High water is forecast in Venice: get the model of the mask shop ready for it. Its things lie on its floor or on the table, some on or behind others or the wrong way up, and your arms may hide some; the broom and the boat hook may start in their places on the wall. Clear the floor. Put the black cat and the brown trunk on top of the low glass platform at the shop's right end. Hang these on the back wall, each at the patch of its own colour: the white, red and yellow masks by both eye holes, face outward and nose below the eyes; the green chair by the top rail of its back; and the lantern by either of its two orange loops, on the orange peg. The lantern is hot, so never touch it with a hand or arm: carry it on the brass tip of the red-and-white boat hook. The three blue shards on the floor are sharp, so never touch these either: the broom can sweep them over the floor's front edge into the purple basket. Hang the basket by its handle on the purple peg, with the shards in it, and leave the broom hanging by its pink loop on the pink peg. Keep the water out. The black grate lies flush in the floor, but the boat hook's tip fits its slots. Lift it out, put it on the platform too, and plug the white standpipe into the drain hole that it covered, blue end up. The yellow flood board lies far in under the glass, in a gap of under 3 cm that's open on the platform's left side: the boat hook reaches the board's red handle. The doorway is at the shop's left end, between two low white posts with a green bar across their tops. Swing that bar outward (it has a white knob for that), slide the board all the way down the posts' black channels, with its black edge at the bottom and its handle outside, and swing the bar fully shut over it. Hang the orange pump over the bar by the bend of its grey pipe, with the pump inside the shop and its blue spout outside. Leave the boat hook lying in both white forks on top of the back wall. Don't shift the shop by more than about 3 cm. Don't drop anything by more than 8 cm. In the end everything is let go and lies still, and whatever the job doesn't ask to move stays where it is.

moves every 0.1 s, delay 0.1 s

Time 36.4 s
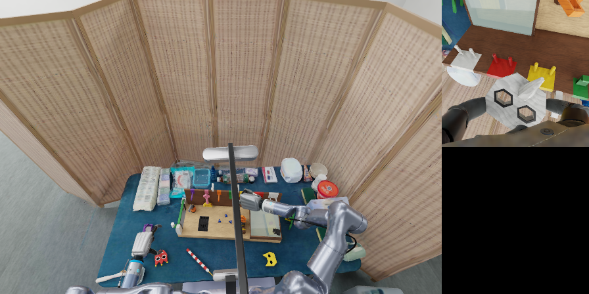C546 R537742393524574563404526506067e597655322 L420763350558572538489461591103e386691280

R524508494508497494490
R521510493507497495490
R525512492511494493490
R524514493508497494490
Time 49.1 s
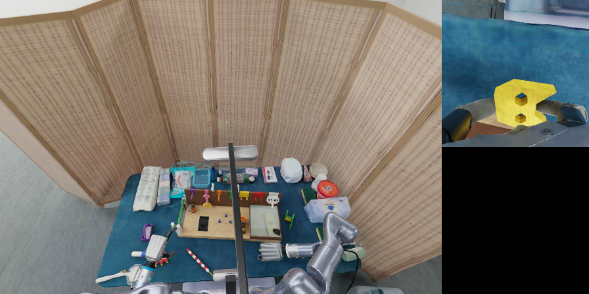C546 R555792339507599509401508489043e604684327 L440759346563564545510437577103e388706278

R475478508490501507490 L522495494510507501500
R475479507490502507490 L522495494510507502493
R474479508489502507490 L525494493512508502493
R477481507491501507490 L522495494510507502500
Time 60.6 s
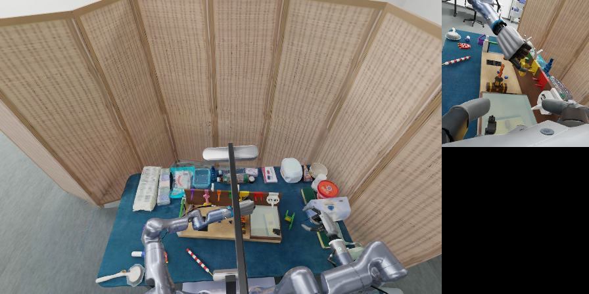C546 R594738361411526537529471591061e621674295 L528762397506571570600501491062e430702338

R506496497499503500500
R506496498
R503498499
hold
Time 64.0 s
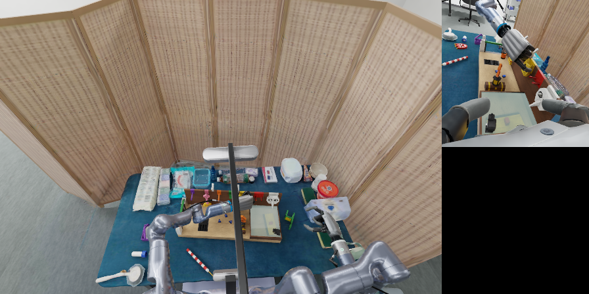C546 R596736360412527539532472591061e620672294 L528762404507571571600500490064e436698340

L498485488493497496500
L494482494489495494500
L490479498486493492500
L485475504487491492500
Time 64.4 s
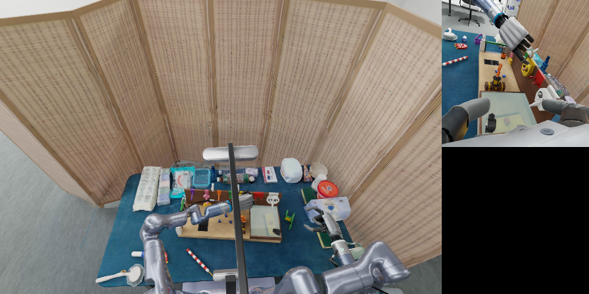C546 R596736360412527539532472591061e620672294 L527755400508579561600492497064e430694339

L483475506486491492500
L481475508486490492500
L479475510488490492500
L477479509486489492500
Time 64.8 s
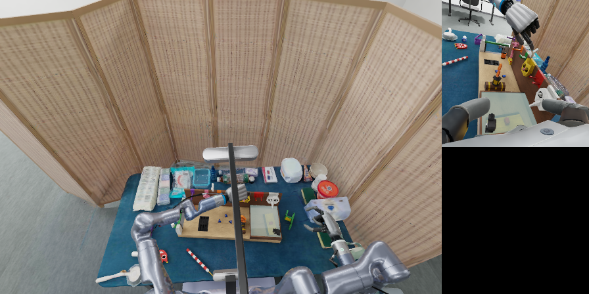C546 R596736360412527539532472591061e620672294 L519746402512588545597480514064e424687337

L475479510487489493500
L475481510488488493500
L475483510489487493500
L474487508488487493500
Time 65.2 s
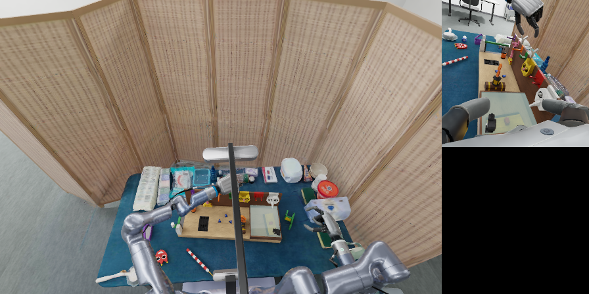C546 R596736360412527539532472591062e620672294 L509738406516594531590473535064e418681333

L474488508488487493500
L473490508489486494500
L473493506489485495500
L473496505489485495500
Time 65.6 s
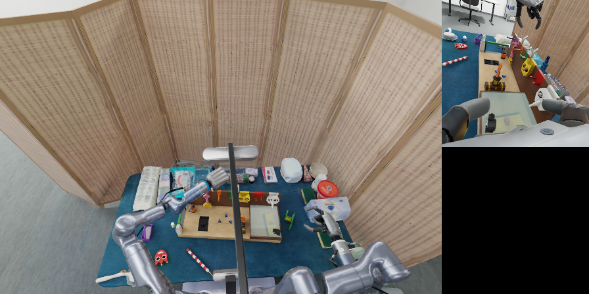C546 R596736360412527539532472591062e620672294 L498733409521596518577472557064e415674329

L472498505490485496500
L472501503491484496505
L472502502492484496505
L472505500492483497505
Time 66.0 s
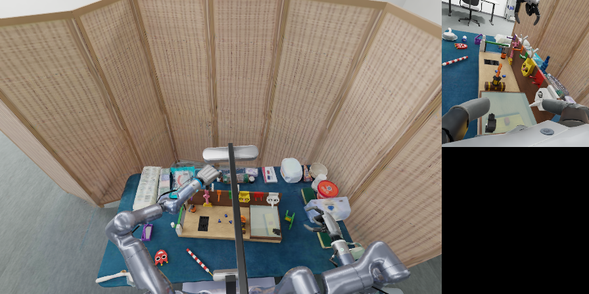C546 R596736360412527539532472591062e620672294 L487733411526596510560476577065e418662327

L472506500493483498500
L472508497493483498505
L472510497493482498505
L473512495494482498505
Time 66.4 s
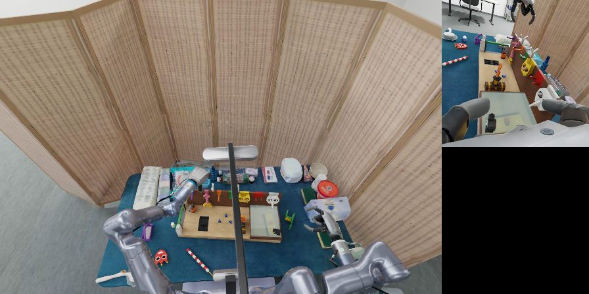C546 R596736360412527539532472591062e620672294 L475735410529596507537483591067e423654325

L473513494494482499500
L473515492494482499505
L474515491495482499505
L474518488495482500505
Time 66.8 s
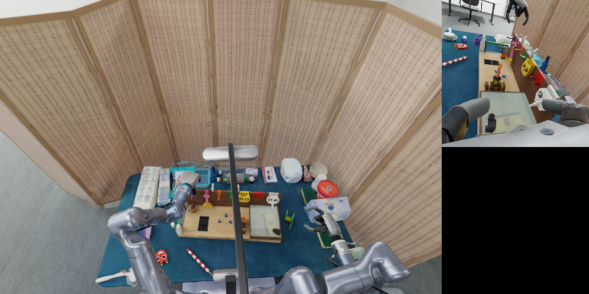C546 R596736360412527539532472591062e620672294 L464740407530595507510490599070e429651325

L475520487496482500500
L476521486496481500505
L476521485496481501505
L477521483496482501505
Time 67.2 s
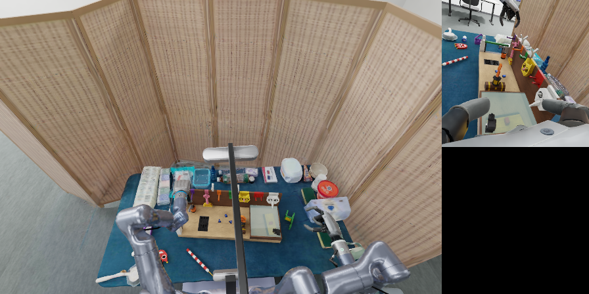C546 R596736360412527539532472591062e620672294 L453748402529595509482496598072e434652328

L477522482497482501500
L486514489498489501500
L487514488498490501500
L482517484498485501500
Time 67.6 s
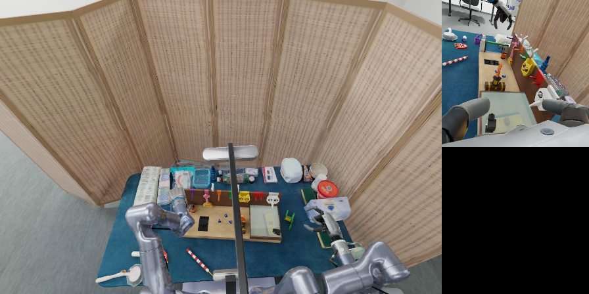C546 R596736360412527539532472591062e620672294 L446755396526596512461499592073e439655331

L487514487498489501500
L489513488498489501505
L484517484498485501505
L489515486498489501500
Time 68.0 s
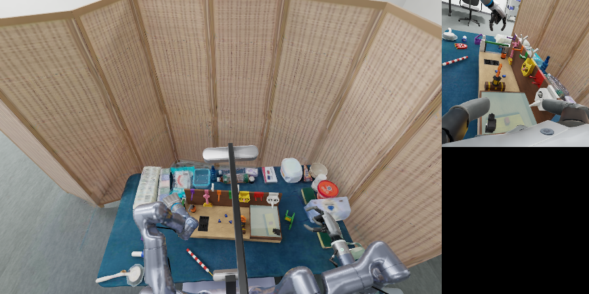C546 R596736360412527539532472591062e620672294 L439762389522597514444501583075e443660334

L489514486499489501500
L484518482499485501500
L487516484498489501500
L488515484498489501500
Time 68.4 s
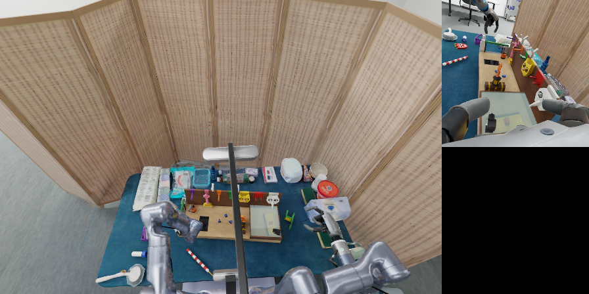C546 R596736360412527539532472591062e620672294 L434768383518597515430502571075e446666337

L485518480498485501500
L488515482498488500500
L489514483499488500505
L485517478498485501505
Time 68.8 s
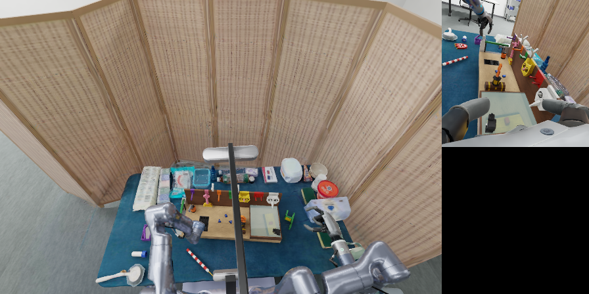C546 R596736360412527539532472591062e620672294 L429774375514598516418502557075e447671339

L489515481497489501500
L490514482498488501500
L487517477498484501500
L490515480498488500500
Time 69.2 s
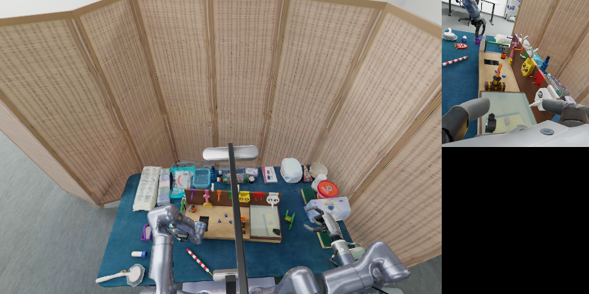C546 R596736360412527539532472591062e620672294 L424780367510598516409503540076e447678341

L490513481498488500500
L488516476498485501500
L491513480498488501500
L492513480497488500500
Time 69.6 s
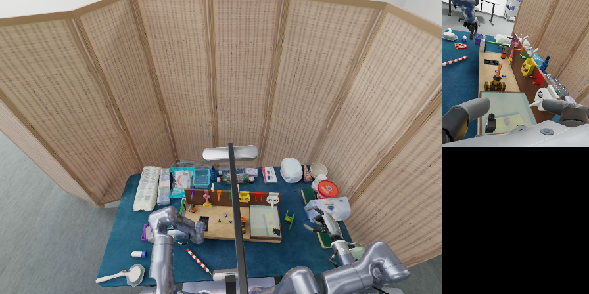C546 R596736360412527539532472591062e620672294 L419785359506599515403503524077e446684342

L489515477497485500500
L492512481498488500500
L495510486498490500500
L495511486497489500500
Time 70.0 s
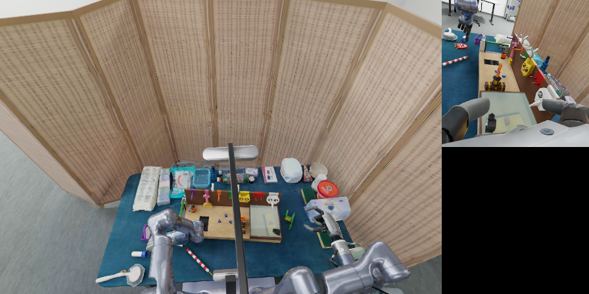C546 R596736360412527539532472591062e620672294 L416791350503599512400503505077e444690342

L495511485497489500500
L496507490499492500500
L497506492499493499500
L498507493498493499500
